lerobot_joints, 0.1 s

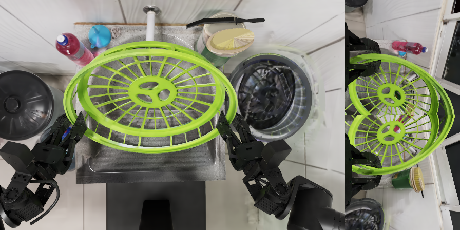R joints -41 -89 104 -144 -68 -22 -42, 323 -208 149, 78 26 -57, 16 -96 -22, 18. L joints -24 93 -86 -144 69 -21 39, 324 212 148, 77 -27 -57, -17 -96 22, 18. Camera 308 -10 853, 2 -6 -100, -1 -100 6
{"right_j1.pos": -40.9, "right_j2.pos": -89.4, "right_j3.pos": 103.6, "right_j4.pos": -143.7, "right_j5.pos": -67.7, "right_j6.pos": -21.8, "right_j7.pos": -41.8, "right_grip.pos": 19, "left_j1.pos": -23.5, "left_j2.pos": 92.9, "left_j3.pos": -85.5, "left_j4.pos": -144.4, "left_j5.pos": 68.8, "left_j6.pos": -21.2, "left_j7.pos": 39.4, "left_grip.pos": 19}

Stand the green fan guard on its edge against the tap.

{"right_j1.pos": -37.7, "right_j2.pos": -81.4, "right_j3.pos": 106.0, "right_j4.pos": -133.1, "right_j5.pos": -56.7, "right_j6.pos": -31.7, "right_j7.pos": -44.2, "right_grip.pos": 0, "left_j1.pos": -21.2, "left_j2.pos": 85.1, "left_j3.pos": -88.0, "left_j4.pos": -134.0, "left_j5.pos": 57.7, "left_j6.pos": -29.8, "left_j7.pos": 40.7, "left_grip.pos": 0}
